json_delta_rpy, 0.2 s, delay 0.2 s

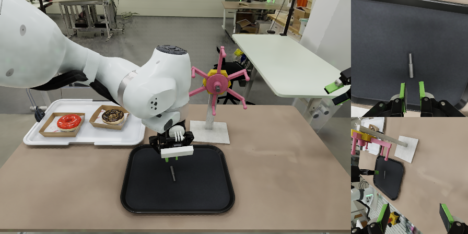R 461 -465 256, 10 68 -72, 27 -72 -64, 88. L 380 14 78, 0 1 -100, -21 98 1, 25. Camera -56 14 581, 79 -2 -62, -1 -100 2

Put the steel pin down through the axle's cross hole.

{"left": {"position": {"x": 0.2, "y": -0.5, "z": 1.3}}}
